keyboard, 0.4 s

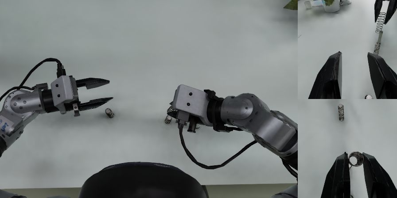R 54 578 123, -70 69 18, 24 -2 97, 17. L -94 564 162, 95 21 25, 23 9 -97, 32. Camera 718, 0 97 24, 100 0 0

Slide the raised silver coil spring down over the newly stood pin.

R> d19 f8 s7 k1 l1 x17 L> a5 f1 w4 k1 q3 j2 x1
